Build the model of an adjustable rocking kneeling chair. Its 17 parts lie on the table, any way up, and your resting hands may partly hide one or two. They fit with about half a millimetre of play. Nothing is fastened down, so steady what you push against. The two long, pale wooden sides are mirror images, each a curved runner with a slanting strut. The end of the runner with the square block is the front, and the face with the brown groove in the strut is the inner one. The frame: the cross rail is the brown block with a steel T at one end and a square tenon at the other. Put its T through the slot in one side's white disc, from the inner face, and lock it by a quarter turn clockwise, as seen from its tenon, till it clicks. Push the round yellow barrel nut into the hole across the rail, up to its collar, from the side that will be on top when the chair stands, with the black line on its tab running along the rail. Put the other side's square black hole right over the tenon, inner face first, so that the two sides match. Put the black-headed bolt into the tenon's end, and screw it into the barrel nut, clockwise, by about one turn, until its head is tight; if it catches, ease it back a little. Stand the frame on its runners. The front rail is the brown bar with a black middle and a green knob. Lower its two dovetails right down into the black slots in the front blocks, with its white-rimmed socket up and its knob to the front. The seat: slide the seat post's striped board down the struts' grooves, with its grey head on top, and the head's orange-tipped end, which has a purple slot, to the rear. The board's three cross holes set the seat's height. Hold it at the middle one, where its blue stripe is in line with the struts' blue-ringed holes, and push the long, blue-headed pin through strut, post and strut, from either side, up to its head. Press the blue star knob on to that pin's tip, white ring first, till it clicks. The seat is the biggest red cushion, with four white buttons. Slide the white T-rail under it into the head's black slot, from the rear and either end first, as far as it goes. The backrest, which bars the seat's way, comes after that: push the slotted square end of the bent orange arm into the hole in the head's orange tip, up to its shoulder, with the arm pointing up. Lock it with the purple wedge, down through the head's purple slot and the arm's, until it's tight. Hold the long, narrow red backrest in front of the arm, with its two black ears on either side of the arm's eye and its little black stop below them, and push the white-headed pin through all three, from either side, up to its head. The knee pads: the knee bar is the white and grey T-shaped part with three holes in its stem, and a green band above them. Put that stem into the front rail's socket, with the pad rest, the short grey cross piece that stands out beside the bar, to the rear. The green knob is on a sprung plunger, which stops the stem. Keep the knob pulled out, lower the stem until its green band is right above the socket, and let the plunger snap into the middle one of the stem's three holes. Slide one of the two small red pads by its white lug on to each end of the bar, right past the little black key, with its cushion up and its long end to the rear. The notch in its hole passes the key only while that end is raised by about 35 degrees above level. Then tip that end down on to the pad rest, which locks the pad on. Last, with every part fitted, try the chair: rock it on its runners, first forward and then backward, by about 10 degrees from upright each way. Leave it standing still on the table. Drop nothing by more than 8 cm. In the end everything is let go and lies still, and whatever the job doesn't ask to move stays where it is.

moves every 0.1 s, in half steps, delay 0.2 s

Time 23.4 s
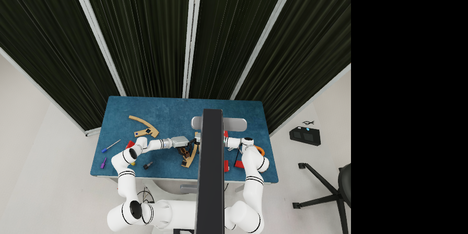C561 R532783343451561437416487553043e595713306 L522799342542570442582498557021e445719313

L496504498
L496504498
L496504498
L496504498
L496504498
L498502498
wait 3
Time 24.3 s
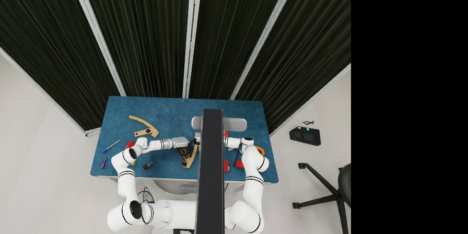C561 R532783343451561437416487553043e595713306 L522799342542570442582498557021e445719313

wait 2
L498502500500500502527
L498502500500500502527
L500502500500500500516
L502496502500500498505
L502496500
L502496500
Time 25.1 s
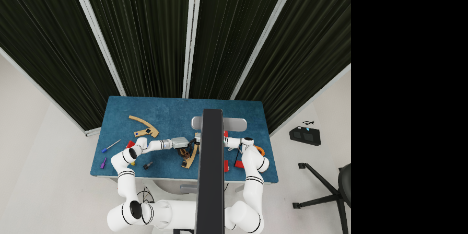C561 R532783343451561437416487553043e595713306 L522800342541571442582499557034e445718313

L504494500
L504494500
L504494500
L502494502
L502494502
L495478514
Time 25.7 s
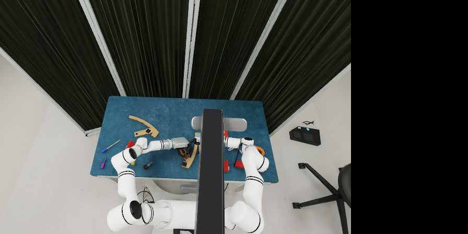C561 R532783343451561437416487553043e595713306 L522801341541571442582500557034e445718313

L485462529
L480462539506500500525
L480470537508502504525
L482490533514504509514
L484504537525504513500
L484514537527504515500
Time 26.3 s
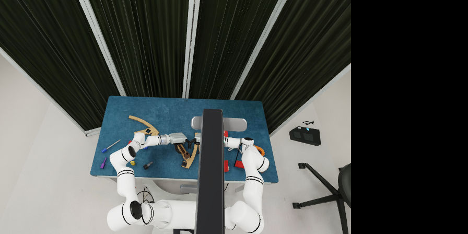C561 R532783343451561437416487553043e595713306 L516796350536578448583499556055e445713314

L486512539525504515500
L488512541527504517500
L488514541527504517500
R497512512490508494500 L490514537525502515500
R491524522480514491500 L488516537525502515500
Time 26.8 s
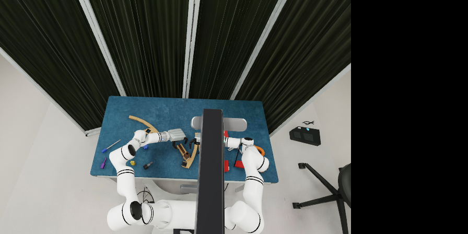C561 R532783343451561437416487553043e595713307 L511801359521592466586500552055e445712315

R489530527477516489500 L497526518516500507500
R491530524479514489500 L504534504506498502500
R495520516488508493500 L510526494
R495518514490506492500 L506506500
R493520514486508493500 L504498502
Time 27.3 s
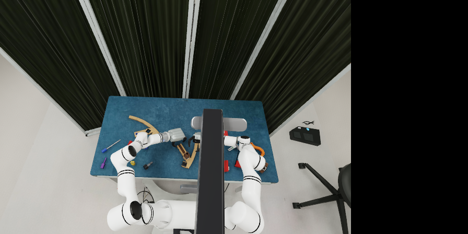C561 R530789349448552433423505564043e591714308 L510808363513597477586501551055e446714314

R493520512488508493500 L504496502
R492516500494504496500 L504496500
R492512494 L506496500
R490510490 L506496500
R490508490 L504494500
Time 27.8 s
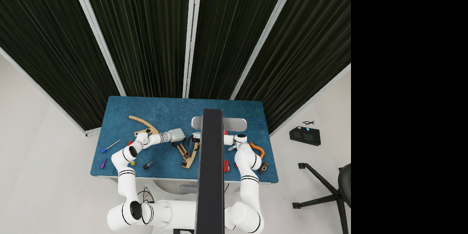C561 R529792350447550432426512566043e588715308 L510808363513597477586501551055e446715314

R490508490498502500500 L504494500
R492506492 L504494500
L506494500
L506494500
R500498504 L504494500
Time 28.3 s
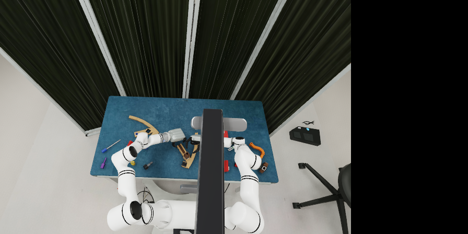C561 R527794347446549431427513567043e588715309 L510808363513597477586501551055e446715314

L504494502
L504494502
L504496502
L504496504
L504494504
L506494500
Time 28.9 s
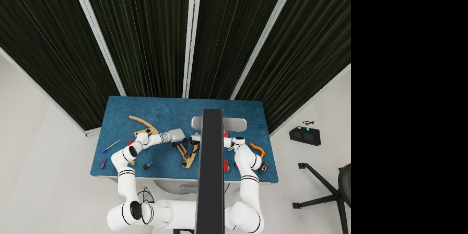C561 R527794348446549431427513567043e588715309 L510808363512597477586501551055e446715314

L506494498
L504494502
L504494504
L504494504
L506494502
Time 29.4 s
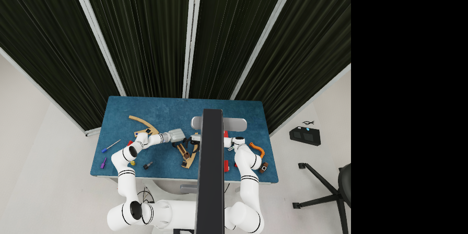C561 R527794348446549432427513567043e588715309 L510808363512597477586501551055e446715314

L506494500
L506496500
L504494502
L504494502
L506494500
L504494502
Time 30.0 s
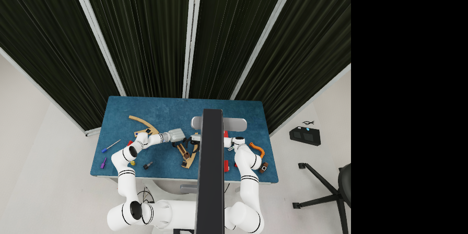C561 R527794348446549432427513567043e588715309 L510809363512597477586501551055e446715314

L504494504
L504494502
L506496500
L506494500
L504494502
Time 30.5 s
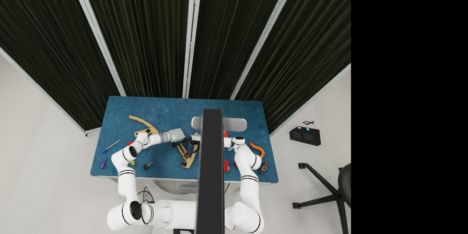C561 R527794348446549432427513567043e588715309 L510809363512597477586501551055e446715314

L504494502
L504494504
L504494504
L504494502
L506496500
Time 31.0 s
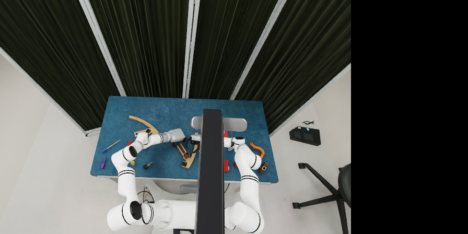C561 R527794348446549432427513567043e588715309 L509808363512597477586501551055e446715314

L506496500
R494508492 L508508496
R489514484 L510516492
R485514479 L509520488
R491508486 L506510494
R494506490 L506506498
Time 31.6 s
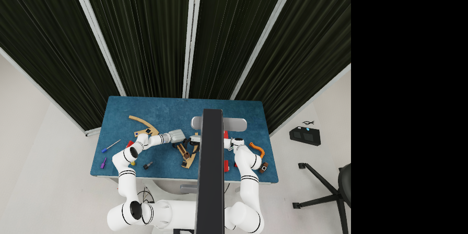C561 R525796345446549432427513567043e588715309 L510812361512597477586501551056e447718313

R494508490 L508508500
R491508486 L508510496
R491508486 L508510494
R491508486 L506510496
R494506490 L506508498
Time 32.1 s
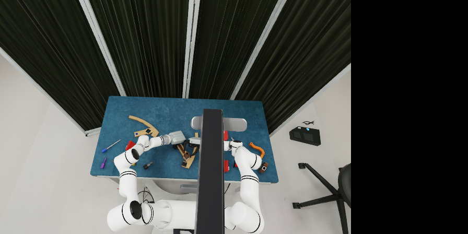C561 R523798343446549432427513567043e588715309 L511815361513597477586501551056e448721312

R498504494 L506502498
L504496498
R500502498498498500460 L504496500500502498460
R500502498498498500460 L504494502500502498460
R500502496500498500480 L506494502502500498462
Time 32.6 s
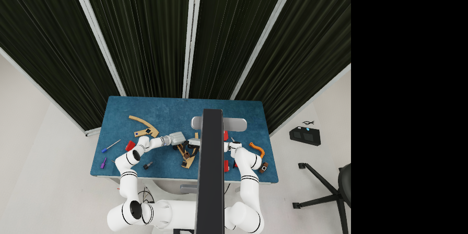C561 R522798343446549431427513567024e588715309 L511816360512597477586501551041e449722312

R500504494500498500485 L506496500500500498470
R500504494500500498485 L506496500498500496470
R500504494500500498485 L506496500500500496470
R500504494 L506496498
R500504496 L506494498
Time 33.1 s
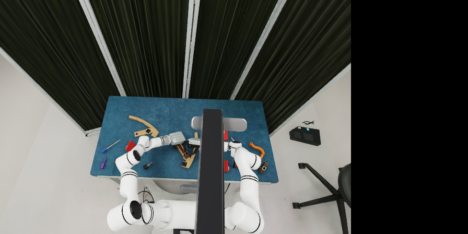C561 R522798343446549432427513567021e588715309 L511816361512597478586501550035e449723312

R500502496 L506494500
R500502496 L506494500
R500504496 L506494500
R502504496 L506494500
R502502496 L506494500
R500502496 L506494500
R500504496 L506494500
R500504496 L504496502
R502504496 L504496502
R502504496 L504496500
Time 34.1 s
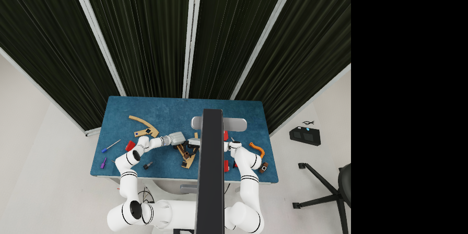C561 R522798343446549432427513567021e588714309 L511816360513597478586500551035e449723312

R500504496 L504496500
R500504496 L504496500
R502504496 L504496502
R502504496 L504496502
R500504496 L504496500
R500504496 L504496500
R502504496 L504496500
R502504496 L504496502
R500504498 L504496502
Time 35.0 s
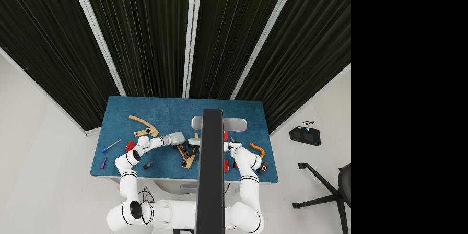C561 R522798343446549431427513567021e588714309 L511816360513597478586500551035e449723312

R500504498 L504496502
R502504496 L504496500
R502504496 L504496500
R502504496 L504496500
R502504496498514500490 L504496500
R502506496498530500490 L504496500
R502506496496538500490 L506496500
R502506496496540500490 L506496498
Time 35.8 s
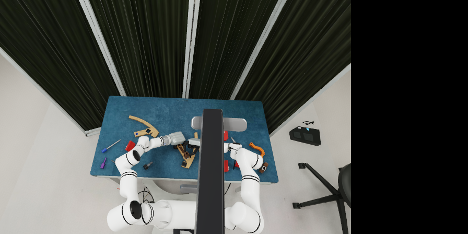C561 R522798343441550437432511573022e592713308 L510816361513597478586500551035e449723312

R502506498494540500490 L506496498
R504506496492540500490 L508496498
R504506496492540500490 L508496498
R504504496492542502490 L508496498
R504504496492540504490 L508496498
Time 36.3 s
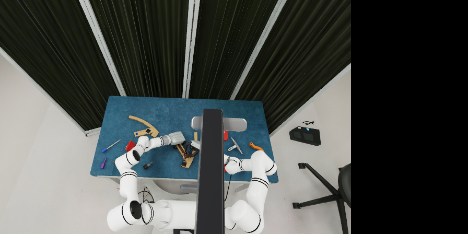C561 R522798343424551460459511591022e603713302 L510816361512597478586501551035e449723312

R504506496494540504490 L508496498
R502506494496538502490 L506496498
R500506494496538502490 L506496498
R500506494496538502490 L506496498
R500504494498538502490 L506496498
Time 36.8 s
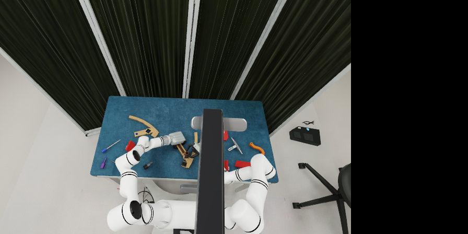C561 R522798343414550489494512599022e603721300 L510816361513597478586500551035e449723312

R500506494498524500490 L506496498
R500506494496508500490 L506496498
R500506494 L506496498
R500506494 L506496498
R500506494 L506496498
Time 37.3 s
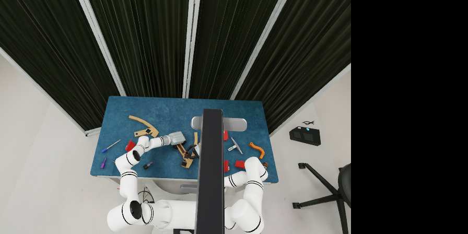C561 R522798343413549501507512599021e599727299 L510816361513597478586500551035e449723312

R500506494 L506496498
R500506494 L506498498
R500506494 L506498498
R500506494498500500535 L506496498
R500506494498500500535 L506496498
R500506494498500500522 L506498498
R500504496500500500505 L494504506
R500502496 L492504504
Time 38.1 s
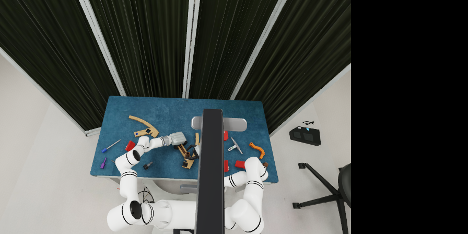C561 R522799342413549500507513599043e599727299 L512815360515596477586499550035e449723312

L492504504
L492504504
L492504504
L492506504
L490504506
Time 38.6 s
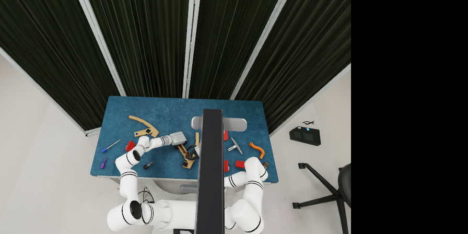C561 R522799342413549500507513599043e600727299 L512815360515596477587499550035e449723312

L490504504
R522490499 L492506502
R544476500 L492506506
R548472506502496496500 L490504506
R536472506506488494500 L492504504
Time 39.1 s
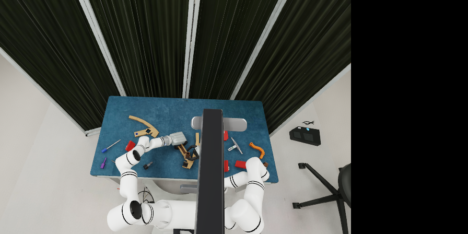C561 R526797342413549500507513599043e602724299 L512815360515596477586499550035e449723312

R516474503510478490500 L492504504
R504478506513472487500 L490506504
R494478506515466485500 L490506504
R496480506515466485500 L492504504
R496478508515466485500 L492504504
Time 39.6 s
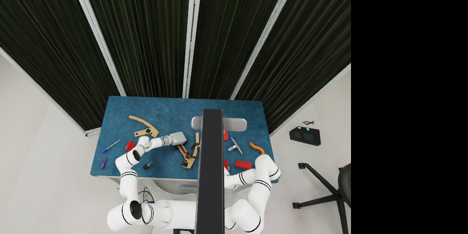C561 R529791342418556488488505599043e608713299 L512815360515596477586499550035e449723312

R496480508515466483500 L492506506
R496478508517468483500 L490504506
R494478508515468483500 L492504504
R494480508515466485500 L492506504
R496482510517466485500 L490506506
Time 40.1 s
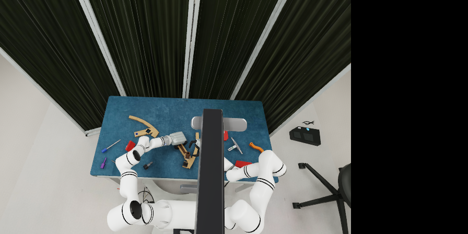C561 R527785343434569472458495590043e608701301 L512815360515596477586499550035e449723312

R496488508517466483500 L492506502
R494490508515466483500 L492506502
R494496508517466483500 L492504504
R496502508517466483500 L490504504
R496504506517466483500 L490506504
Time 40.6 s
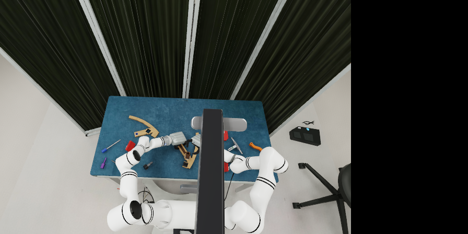C561 R526783344450580466434491575043e605695302 L512815360515596477586499550035e449723312

R496506508517466483500 L490506506
R492506506515466485500 L490506506
R492506506517466483500 L492506502
R492504506517466483500 L492506502
R490504506515466485500 L492506502
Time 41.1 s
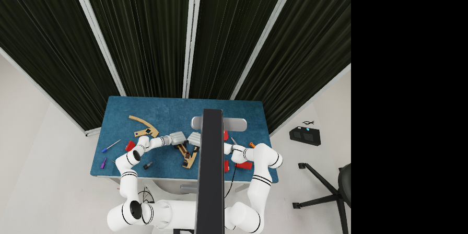C561 R525784345472590466415493552043e598692306 L512815360515596477586499550035e449723312

R490506504515464485500 L492504504
R490506504515466485500 L492504504
R494510500512478491500 L490504506
R496514498506490496500 L490504506
R498516496 L490504506
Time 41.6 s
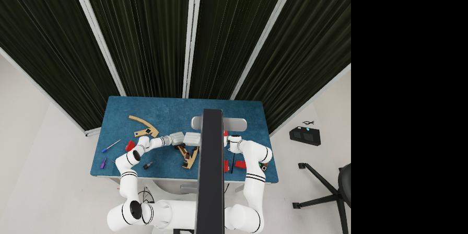C561 R523785346491596472404499527043e589691310 L512815360515596477586499550035e449723312

R498514500 L490504506
R500514500502498500500 L492504506
R500514500 L492504506
R498510498 L490504506
R498504500 L490504506
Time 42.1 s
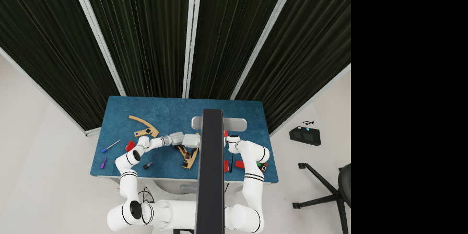C561 R523789345493596473403500525043e588693310 L512815360515596477587499550035e449723312

L492504506
R498498504 L492504506
R498498504 L492504506
L492504506
L490506506
L490506506
L494504502
L494504500
